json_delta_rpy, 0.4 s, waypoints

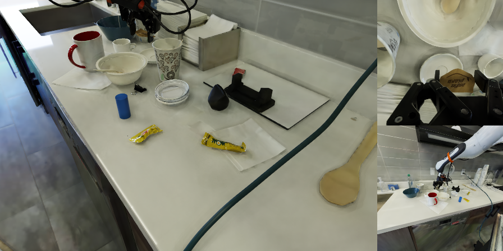R 699 133 99, 16 18 -97, -3 98 18, 62. Camera 69 -422 387, 67 40 -63, 51 -86 -1

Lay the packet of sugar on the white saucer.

{"arm": {"position": {"x": 32.7, "y": -4.0, "z": -7.9}, "rotation": {"roll": -3.1, "pitch": -2.0, "yaw": -2.5}, "grip": 0.54}}
